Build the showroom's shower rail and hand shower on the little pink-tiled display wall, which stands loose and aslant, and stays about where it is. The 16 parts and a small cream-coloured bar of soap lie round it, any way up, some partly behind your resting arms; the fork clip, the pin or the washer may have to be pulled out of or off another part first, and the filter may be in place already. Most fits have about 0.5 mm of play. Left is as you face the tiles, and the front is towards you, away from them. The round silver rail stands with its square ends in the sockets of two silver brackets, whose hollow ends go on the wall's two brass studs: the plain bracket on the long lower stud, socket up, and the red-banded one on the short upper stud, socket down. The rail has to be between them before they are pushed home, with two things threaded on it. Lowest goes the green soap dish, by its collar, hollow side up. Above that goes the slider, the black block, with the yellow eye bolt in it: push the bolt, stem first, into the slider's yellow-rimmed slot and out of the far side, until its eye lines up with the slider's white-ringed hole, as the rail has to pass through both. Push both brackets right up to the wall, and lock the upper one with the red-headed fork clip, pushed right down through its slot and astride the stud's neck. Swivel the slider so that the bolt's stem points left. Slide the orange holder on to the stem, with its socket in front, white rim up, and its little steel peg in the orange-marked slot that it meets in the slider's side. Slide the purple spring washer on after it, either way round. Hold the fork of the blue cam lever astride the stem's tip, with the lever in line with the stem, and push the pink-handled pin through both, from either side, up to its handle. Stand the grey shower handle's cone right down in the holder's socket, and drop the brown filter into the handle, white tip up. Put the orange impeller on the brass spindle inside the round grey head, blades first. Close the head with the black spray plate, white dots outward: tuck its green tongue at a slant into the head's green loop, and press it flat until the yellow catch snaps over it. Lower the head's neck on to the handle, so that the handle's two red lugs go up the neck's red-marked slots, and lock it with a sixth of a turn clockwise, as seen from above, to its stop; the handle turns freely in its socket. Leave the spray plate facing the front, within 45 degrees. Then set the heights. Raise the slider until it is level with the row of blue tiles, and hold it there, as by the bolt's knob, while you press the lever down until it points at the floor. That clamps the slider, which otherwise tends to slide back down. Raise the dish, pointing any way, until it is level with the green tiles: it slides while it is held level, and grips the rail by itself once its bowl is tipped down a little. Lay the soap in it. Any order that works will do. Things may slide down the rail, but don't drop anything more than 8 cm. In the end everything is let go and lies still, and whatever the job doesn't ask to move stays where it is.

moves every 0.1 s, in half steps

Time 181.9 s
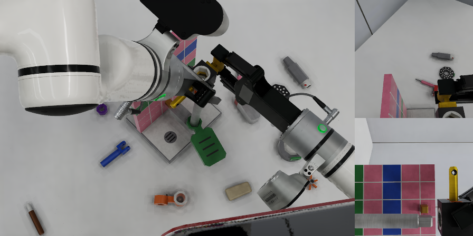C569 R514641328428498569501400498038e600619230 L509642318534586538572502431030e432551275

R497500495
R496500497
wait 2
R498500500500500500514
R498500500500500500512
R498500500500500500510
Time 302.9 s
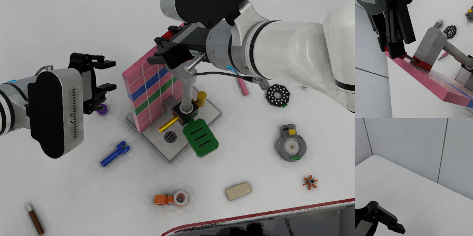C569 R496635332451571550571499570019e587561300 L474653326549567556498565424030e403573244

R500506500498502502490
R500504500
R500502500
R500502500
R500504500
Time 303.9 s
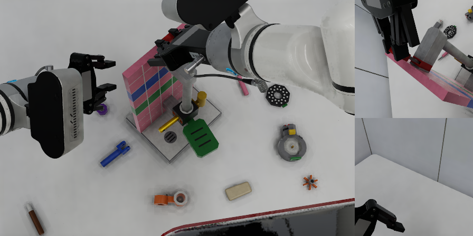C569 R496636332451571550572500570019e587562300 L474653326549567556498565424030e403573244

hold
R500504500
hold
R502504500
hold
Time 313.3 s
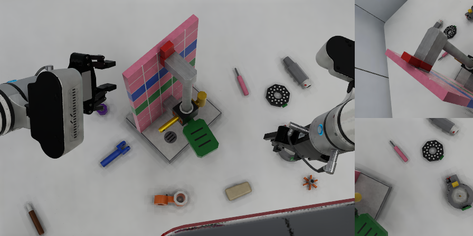C569 R547673301487598514593517466030e608576291 L474653326549567556498565424030e403573244

R520520491494512497500
R520520489494512497500
R520520491494512497500
R522522491494512497500
R518518491494510497500
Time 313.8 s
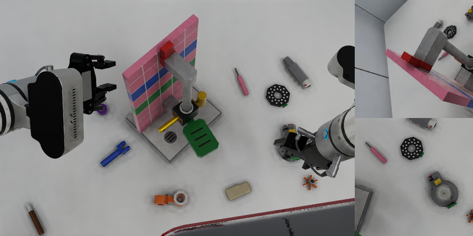C569 R552679299491599510589513456030e609579289 L474653326549567556498565424030e403573244

R518518489494510497500
R518518489494512497500
R520520489494512497500
R518516491494510497500
R516514490494510497500
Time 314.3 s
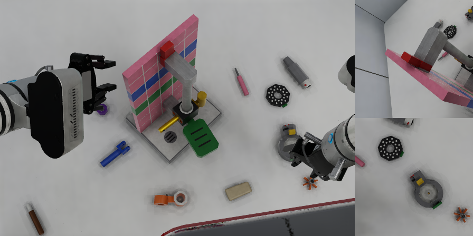C569 R556683296494600506584508447030e610581288 L474653326549567556498565424030e403573244

R513514492496510497500
R511514494496508497500
R511512494496506497500
R511508494496506497500
R511508494498506498500
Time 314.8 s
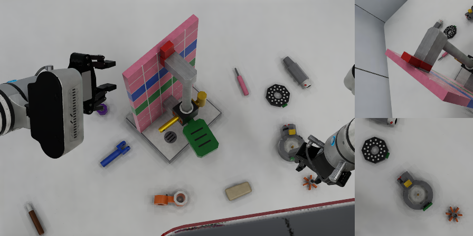C569 R558686295496600504581505441030e610582287 L474653326549567556498565424030e403573244

R511508496498506498500
R509508495498504498500
R509506495498504498500
R509506495498504498500
R509506497498504498500
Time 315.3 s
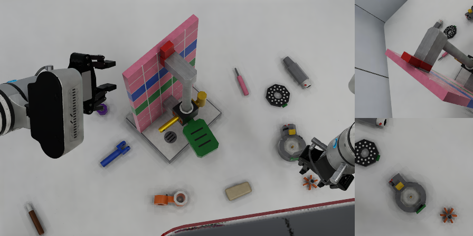C569 R560687294498600503579503438030e610583286 L474653326549567556498565424030e403573244

R507504497498504498500
R507504497
R507504497498502498500
R507504497498504498500
R505504497
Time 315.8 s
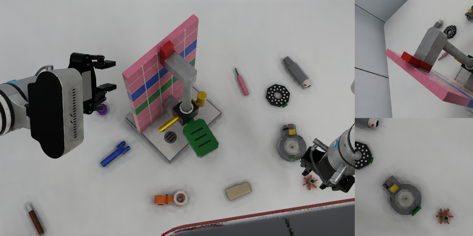C569 R562688293499600501577502436030e610584286 L474653326549567556498565424030e403573244

R505504497498502498500
R506504499
R506504499498504500500
R506504499
R506504499498504498500
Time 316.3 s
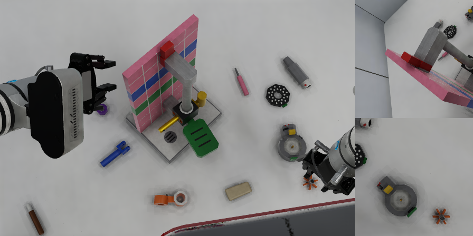C569 R563689292500600500575500434030e610584286 L474653326549567556498565424030e403573244

R504502501
hold
hold
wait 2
R505510505500500500491
R507522507500500500491
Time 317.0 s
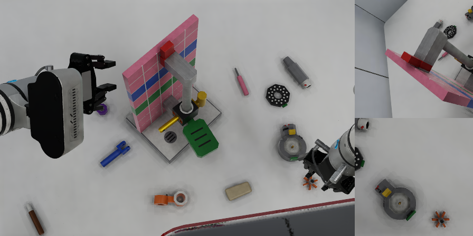C569 R564691293501600500575499434025e610585286 L474653326549567556498565424030e403573244

R509528508500500500494
R507528507
R507526507
R505522507
R503520505
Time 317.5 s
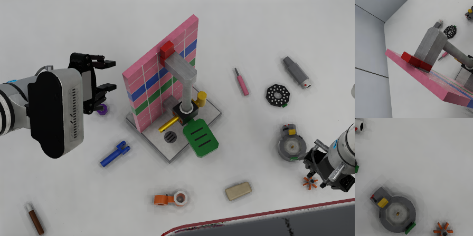C569 R565697295501600500575499434022e610588284 L474653326549567556498565424030e403573244

R502520502
R502520500
R502518502
R502516502
R500516502
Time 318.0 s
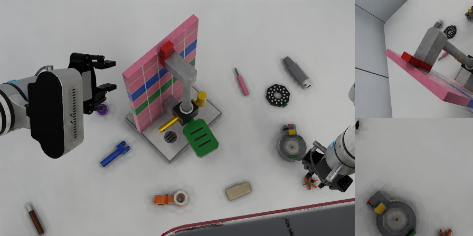C569 R566701296501600500575499434022e609590283 L474653326549567556498565424030e403573244

R500514500e502514488
R500512500e504514488
R500512498
R500510500
R500508500
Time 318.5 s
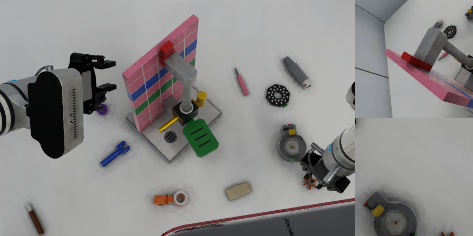C569 R566704296501600500575499434022e608593282 L474653326549567556498565424030e403573244

R500508500
R500508500
R498506500
R500506498
R500508500
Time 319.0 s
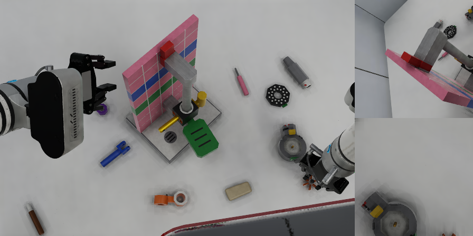C569 R566706296501600500575499434022e608594282 L474653326549567556498565424030e403573244

R500508500
R498506500
R500506498
R500508500
R500508500
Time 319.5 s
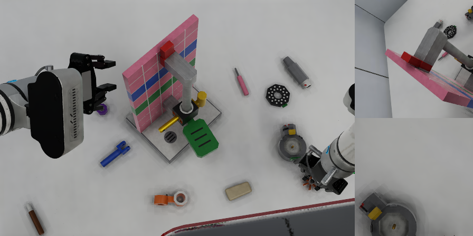C569 R566707296501600500575499434022e607595281 L474653326549567556498565424030e403573244

R500506500e504510490
R500506500e504510490
R500504498
hold
hold
hold
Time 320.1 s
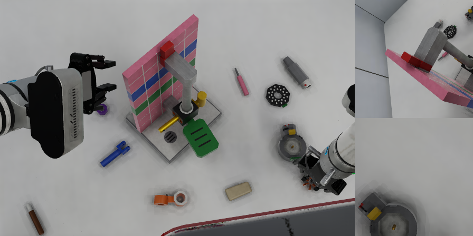C569 R566708296501600500575499434022e607596280 L474653326549567556498565424030e403573244

R500500500502500502478
R500500500502500502478
R502500500500500500489
R502500502500500500492
R500500502500500500492
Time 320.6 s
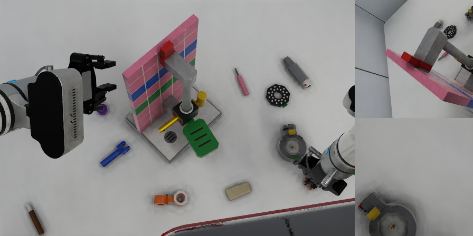C569 R566708296500600500575500434008e608596280 L474653326549567556498565424030e403573244

R500500500500500500492
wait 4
R500482500
R500462500
R499454504500502500492
R501458506500504500492
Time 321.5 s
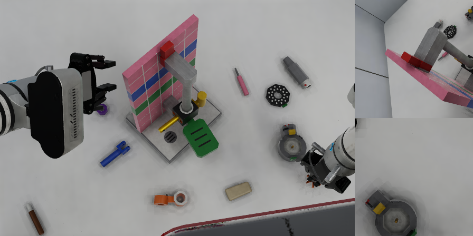C569 R566702296500600500574500433009e609593281 L474653326549567556498565424030e403573244

R497460518500514500492
R491458529502522500492
R489468531502520500492
R490480525500514500492
R492486523500512498492
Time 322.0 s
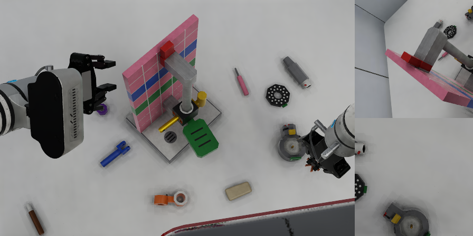C569 R564694302500600501563501422009e609589284 L474653326549567556498565424030e403573244

R488486524500512500492
R486486522500512500492
R488492522500514500492
R488496522498514500492
R488500522498514500492
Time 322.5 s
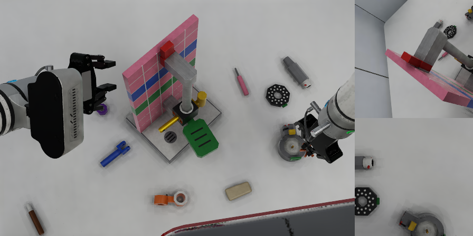C569 R561692308500600500553500415009e605589287 L474653326549567556498565424030e403573244

R488500520500512500492
R490500511500508502492
R492504509500508502492
R494508509500510500492
R492510511500510500492
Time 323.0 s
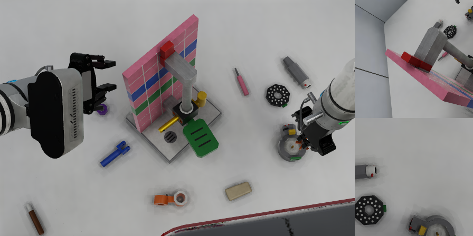C569 R560693311500600500545500411009e603590288 L474653326549567556498565424030e403573244

R490508511500508500492
R493506507500506500492
R493506503
R496510501
R496510501500502502492
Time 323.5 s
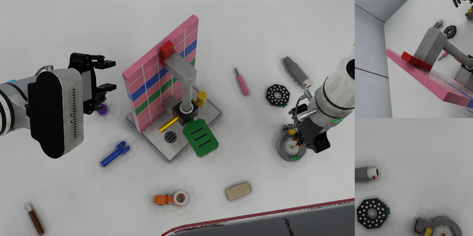C569 R558695313500600501541501409009e601591288 L474653326549567556498565424030e403573244

R498510500
R500510498
R498510498
R498508498
R500506498
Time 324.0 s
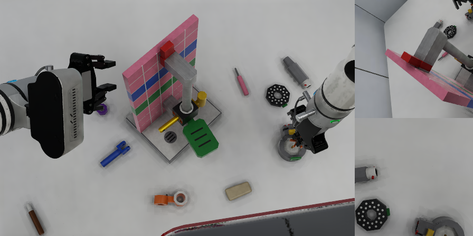C569 R558696313499600501541501409009e600592287 L474653326549567556498565424030e403573244

R500506498
R500508498
R498508498
R500508498
R500508498
